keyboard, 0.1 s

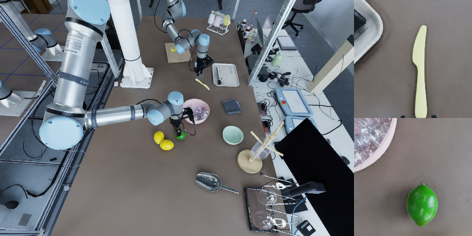R -7 901 536, 0 100 -1, 26 0 -97, 76. L 191 922 1114, 0 100 0, -76 0 -65, 36. Camera 1002, 0 82 58, 100 0 0

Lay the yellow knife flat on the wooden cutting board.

L> x1
